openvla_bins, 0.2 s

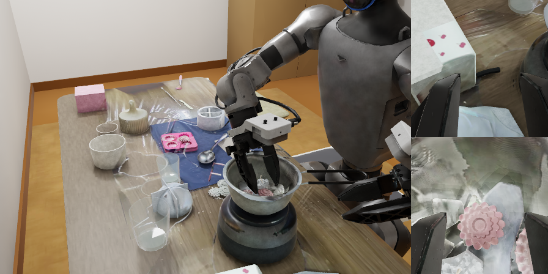R 101 78 618, 31 95 -3, -86 27 -44, 39. L 183 87 462, -89 30 34, 16 -51 85, 31. Camera 505, 0 -87 -50

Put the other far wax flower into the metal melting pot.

128 128 128 128 128 128 124 128 128 128 128 128 128 99
